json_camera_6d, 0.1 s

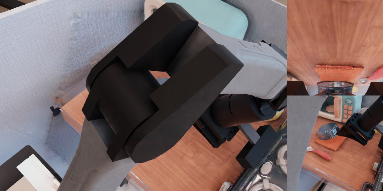R 83 17 645, -40 21 89, -67 60 -44, 34. Camera 593, 0 -58 -81
{"arm": {"position": [0.083, 0.017, 0.645], "rotation": [0.627, 0.772, 0.102, -0.666, 0.599, -0.445], "gripper": 0.034}}

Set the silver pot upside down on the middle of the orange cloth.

{"arm": {"position": [0.089, 0.032, 0.648], "rotation": [0.664, 0.746, -0.062, -0.687, 0.575, -0.444], "gripper": 0.027}}
